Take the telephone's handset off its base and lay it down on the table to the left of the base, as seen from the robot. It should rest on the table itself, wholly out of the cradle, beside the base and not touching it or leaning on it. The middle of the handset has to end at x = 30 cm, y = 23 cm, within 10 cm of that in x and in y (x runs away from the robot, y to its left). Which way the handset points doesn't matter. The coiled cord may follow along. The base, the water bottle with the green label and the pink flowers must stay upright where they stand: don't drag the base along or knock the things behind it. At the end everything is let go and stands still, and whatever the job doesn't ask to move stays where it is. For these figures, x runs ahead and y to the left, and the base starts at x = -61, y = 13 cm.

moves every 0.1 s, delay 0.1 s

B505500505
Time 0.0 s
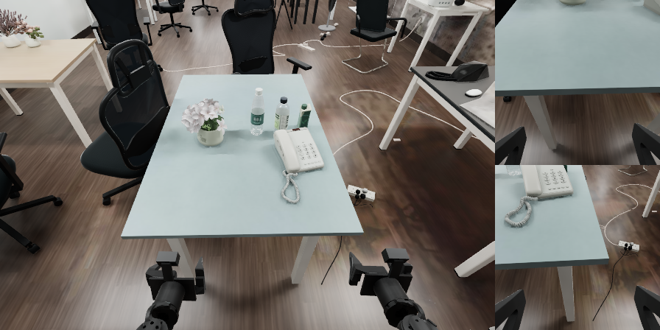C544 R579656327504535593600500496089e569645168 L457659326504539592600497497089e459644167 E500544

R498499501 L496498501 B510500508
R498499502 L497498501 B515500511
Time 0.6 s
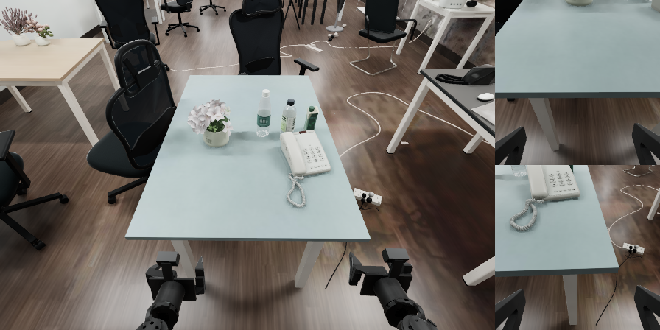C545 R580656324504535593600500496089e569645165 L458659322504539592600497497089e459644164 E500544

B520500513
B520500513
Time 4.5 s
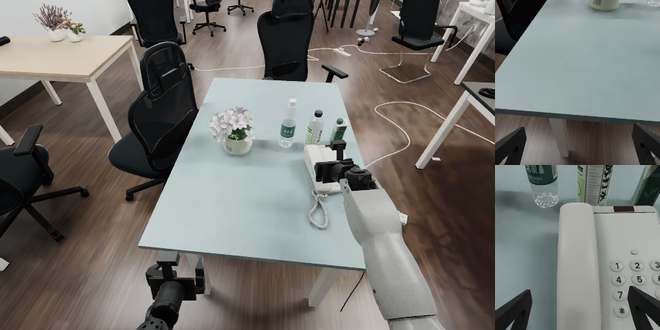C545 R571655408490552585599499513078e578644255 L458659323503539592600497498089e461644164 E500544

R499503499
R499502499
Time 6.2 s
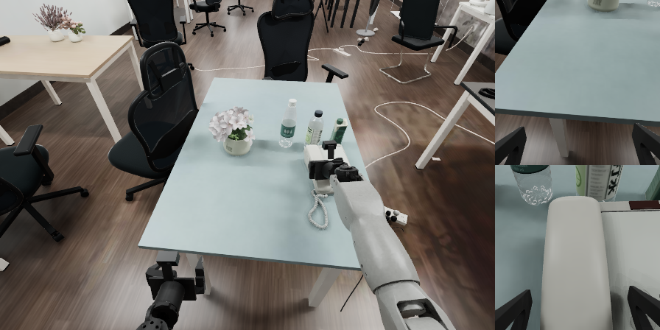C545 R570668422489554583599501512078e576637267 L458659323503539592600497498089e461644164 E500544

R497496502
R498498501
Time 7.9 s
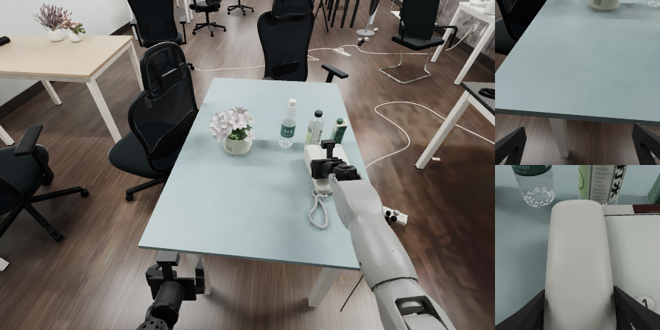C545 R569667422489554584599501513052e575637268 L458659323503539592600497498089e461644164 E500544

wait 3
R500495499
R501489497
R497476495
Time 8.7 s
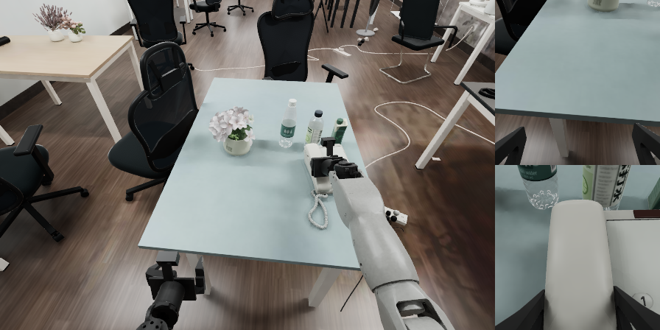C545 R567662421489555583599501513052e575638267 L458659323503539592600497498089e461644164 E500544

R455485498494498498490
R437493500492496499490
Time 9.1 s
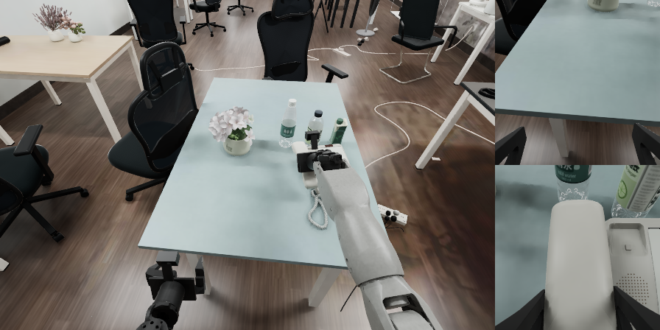C545 R550658419488563577599499516052e567636270 L458659323503539592600497498089e461644164 E500544

R438494502493497499490
R440497502492497499490e474482518
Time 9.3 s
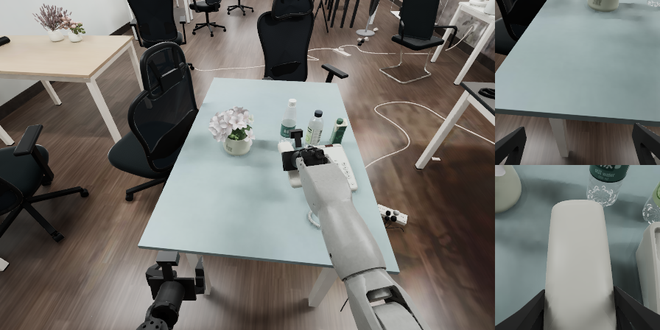C545 R538658419487567573598500518052e560633273 L458659323503539592600497498089e461644164 E500544

R440497502492497499490e475479520
R449508503494497499490
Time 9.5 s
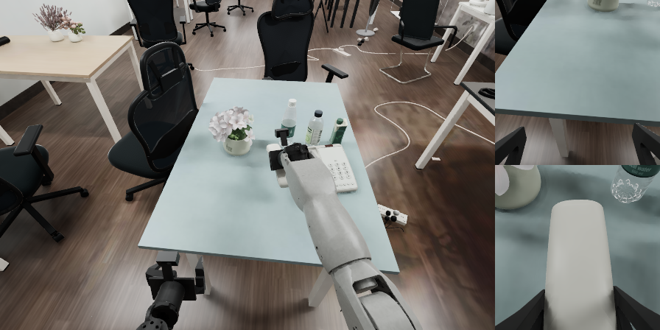C545 R526659419486572568598499520052e555630276 L458659323503539592600497498089e461644164 E500544

R459518503496499499490
R475529501
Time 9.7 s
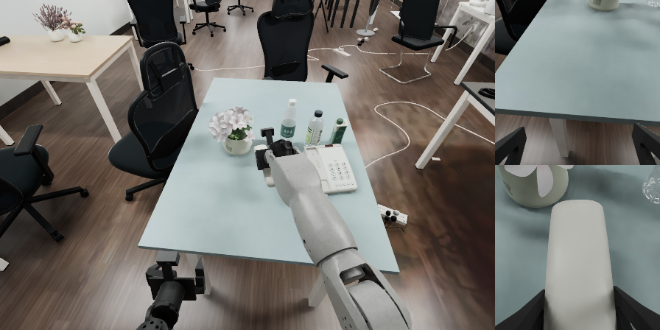C545 R516660419485574565597500522052e550627279 L458659323503539592600497498089e461644164 E500544

R487534500e501497504
R498528501e510499504
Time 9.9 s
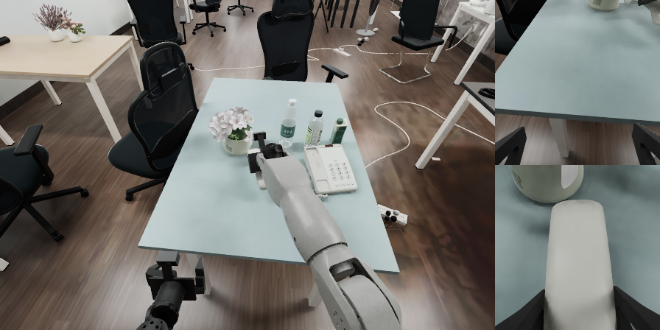C545 R510666419485575564597501523052e547625280 L458659323503539592600497498089e461644164 E500544

R507521502
R510504506
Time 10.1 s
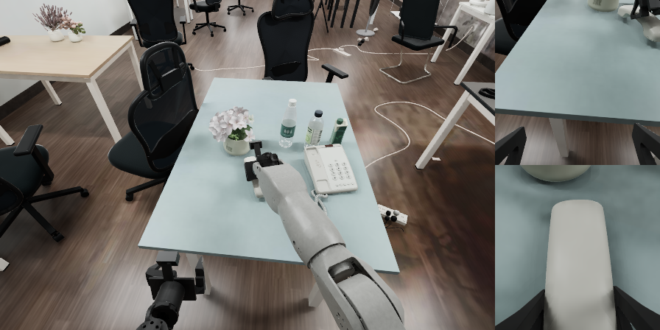C545 R508674418484576563597501523052e548625280 L458659323503539592600497498089e461644164 E500544

R505496505
R502495504
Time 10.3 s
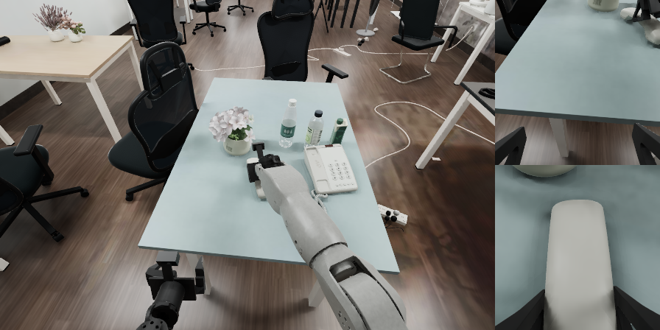C545 R510675418485576563597500523052e549625280 L458659323503539592600497498089e461644164 E500544

R502496503
R502497502
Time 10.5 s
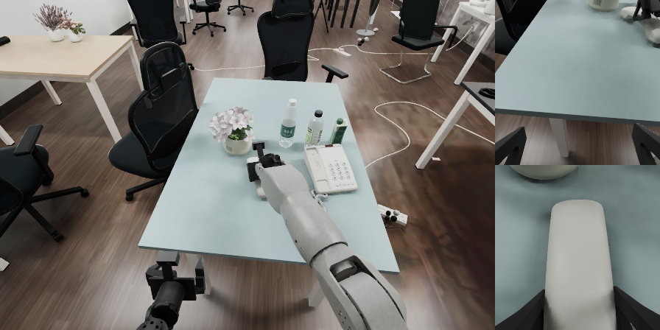C545 R510675419485576563597500523052e549625281 L458659323503539592600497498089e461644164 E500544

R501497502
R501498502
R501499501
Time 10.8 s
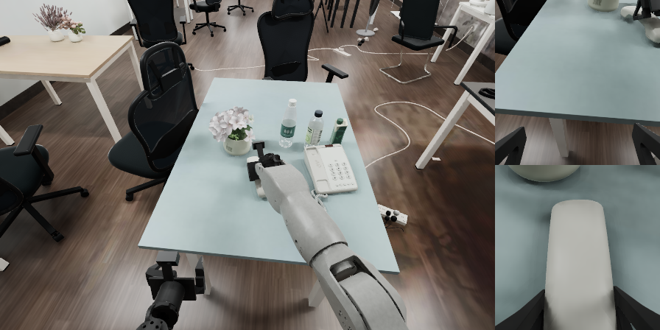C545 R510674419485576564597500523052e549625281 L458659323503539592600497498089e461644164 E500544

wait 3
R500503500
R500506500
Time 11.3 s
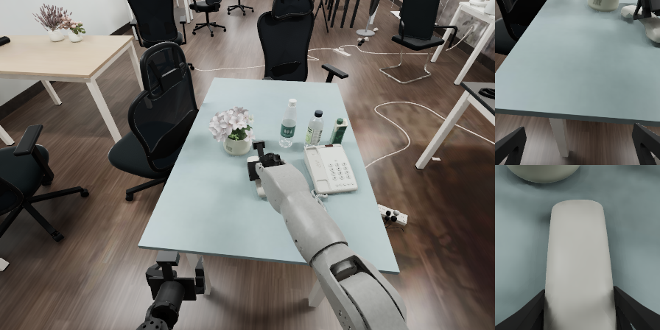C545 R511674419485575564597500522052e549625281 L458659323503539592600497498089e461644164 E500544

R500507500
R500508499e509500503
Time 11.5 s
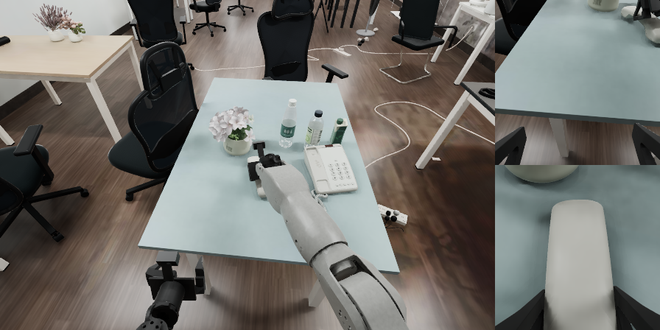C545 R511675419486575564598500522052e549625281 L458659323503539592600497498089e461644164 E500544

R499507500e510499504
R503505501
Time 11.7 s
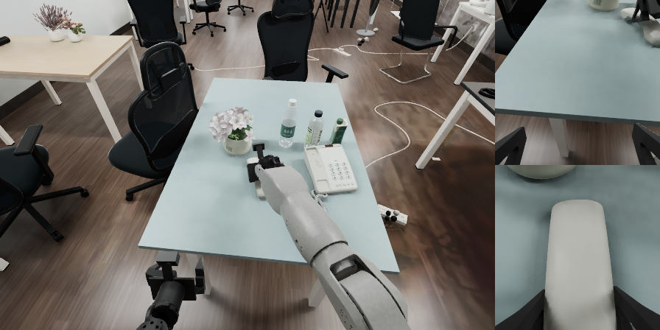C545 R509676419485575564597500522052e550625281 L458659323503539592600497498089e461644164 E500544

R500500500
R500500500
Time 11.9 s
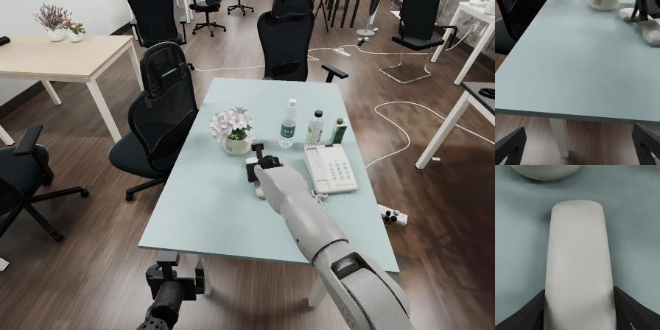C545 R510676419486575564597500522052e551624282 L458659323503539592600497498089e461644164 E500544

hold
hold
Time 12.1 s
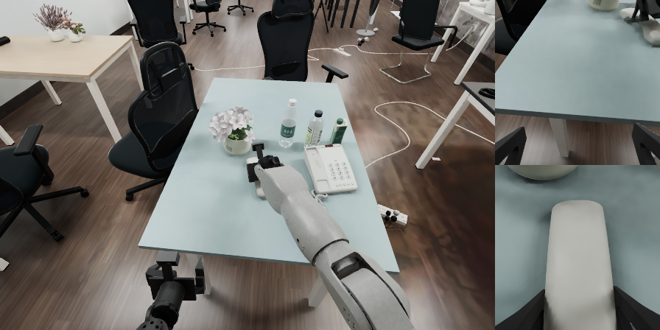C545 R510676420486575564598499522052e551624282 L458659323503539592600497498089e461644164 E500544

hold
R499502499500500501528
R499502499500500500528
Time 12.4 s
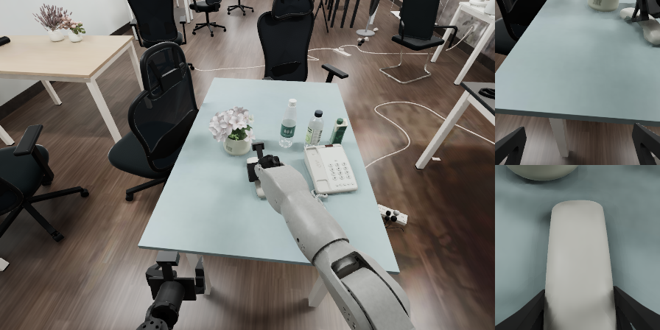C545 R510676420486575564598499522054e551624282 L458659323503539592600497498089e461644164 E500544

R500501499500500500525
R500502498500500500506
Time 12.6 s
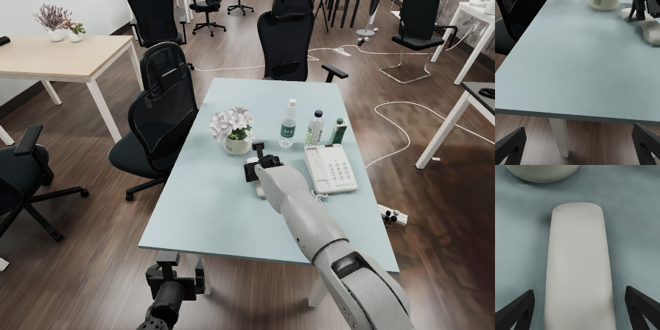C545 R510676420486575565598500522079e551624282 L458659323503539592600497498089e461644164 E500544

R500502499
R500502499
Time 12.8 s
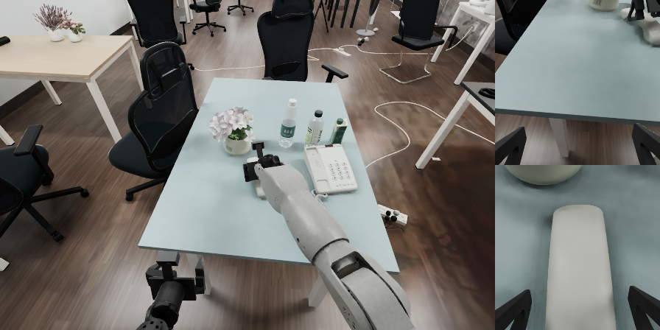C545 R510675420486575565598500522079e551624282 L458659323503539592600497498089e461644164 E500544

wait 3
R501496496
R501492492502500501500
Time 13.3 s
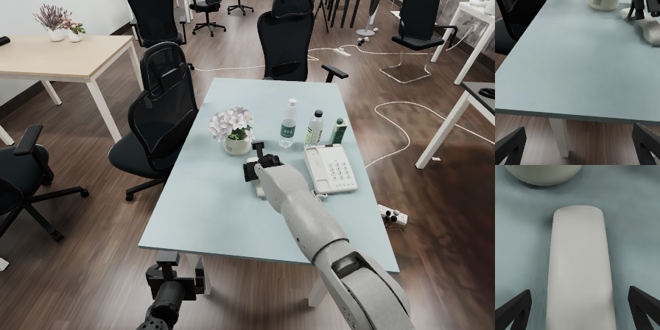C545 R510675420486574565598500522079e551624282 L458659323503539592600497498089e461644164 E500544

R503484484504499501500
R509481477505500501500e524525475
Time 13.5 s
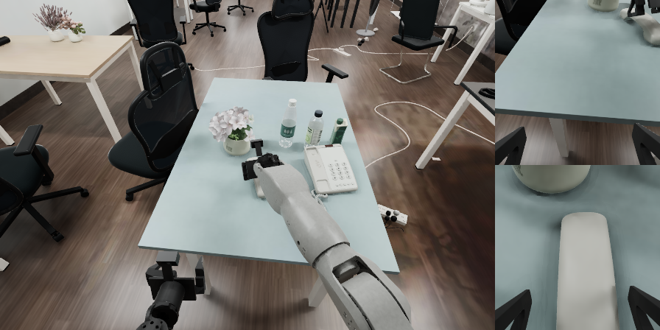C545 R508671419484572567597500523079e552627279 L458659323503539592600497498089e461644164 E500544

R513475470506501501500e530529469
R515470466508500501500
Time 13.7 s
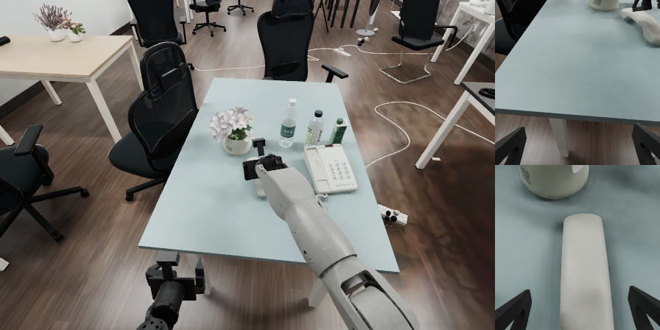C545 R510665414483569570597501522079e557632274 L458659323503539592600497498089e461644164 E500544

R511471468508500501500
R508477471506500501500
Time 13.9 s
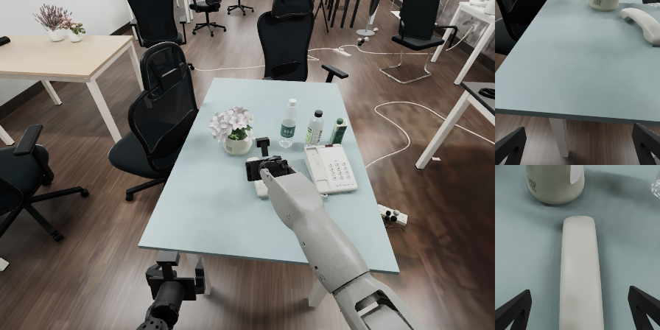C545 R512658408483565574597500522079e561637268 L458659323503539592600497498089e461644164 E500544

R506486480503500501500
R505489487502500501500e517506492
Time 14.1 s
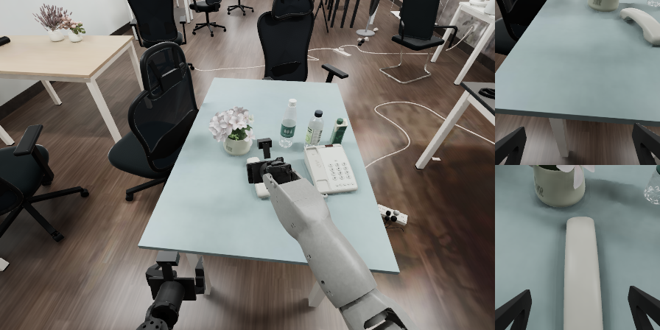C545 R512653401481561577597501523079e564641262 L458659323503539592600497498089e461644164 E500544

R505496494e515502498
R507498500
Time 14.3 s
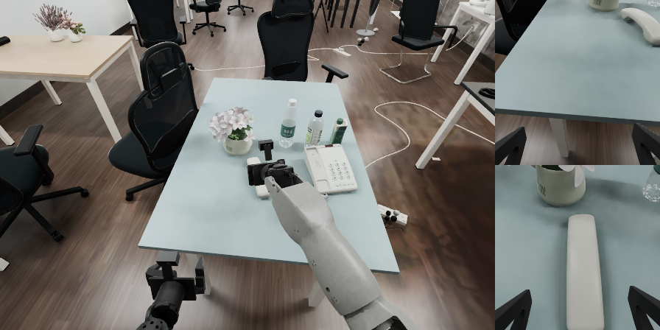C545 R514653399482561577597501523079e567641261 L458659323503539592600497498089e461644164 E500544

R503499501
hold
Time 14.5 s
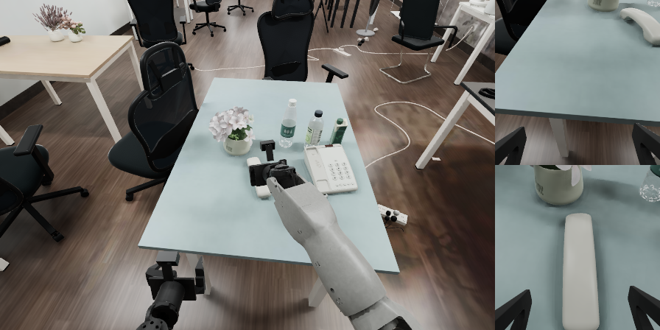C545 R514653400482561577597501522079e568641261 L458659323503539592600497498089e461644164 E500544

hold
hold
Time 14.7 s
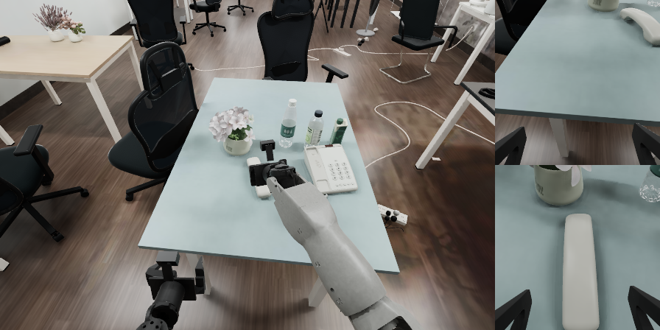C545 R514652400482561577597501522079e568641261 L458659323503539592600497498089e461644164 E500544

hold
hold
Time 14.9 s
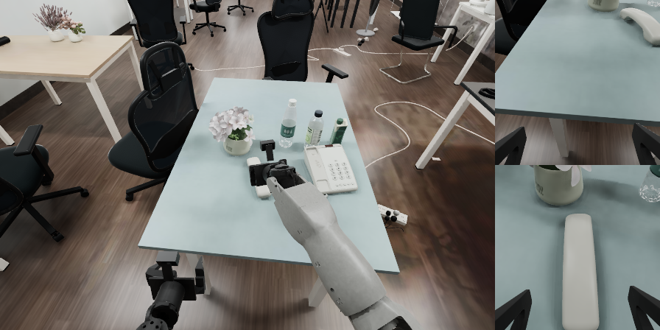C545 R514652400482561577597500522079e568641261 L458659323503539592600497498089e461644164 E500544

hold
hold
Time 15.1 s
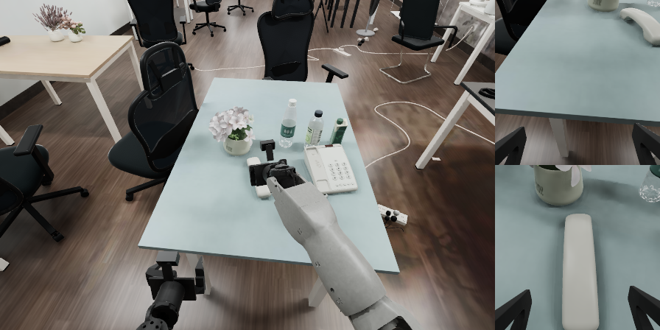C545 R514652400482561577597500522079e568641261 L458659323503539592600497498089e461644164 E500544

hold
hold
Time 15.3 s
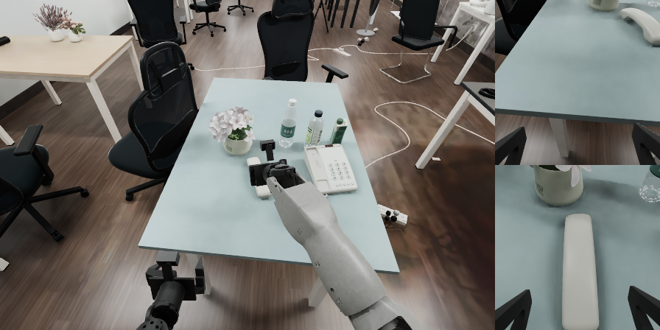C545 R514652400482561577597500522079e568641261 L458659323503539592600497498089e461644164 E500544

hold
hold
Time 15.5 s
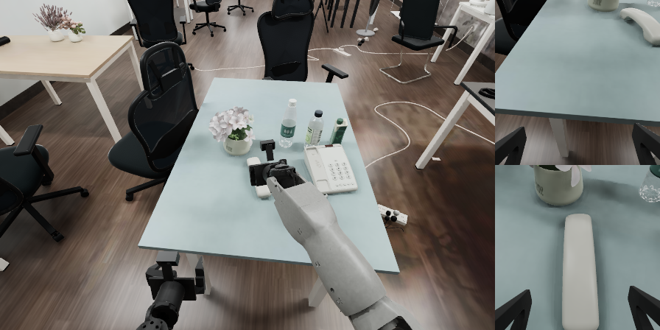C545 R514652400482561577597500522079e568641261 L458659323503539592600497498089e461644164 E500544

hold
hold
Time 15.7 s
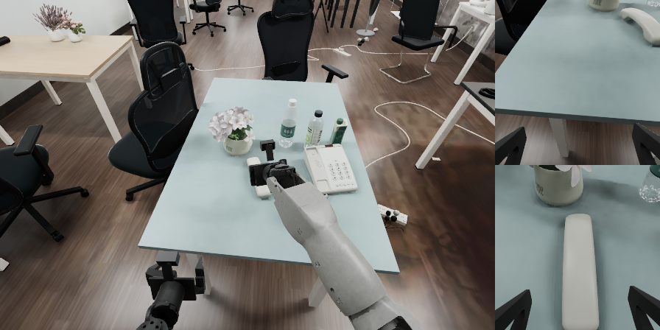C545 R514652400482561577597500522079e568641261 L458659323503539592600497498089e461644164 E500544

done
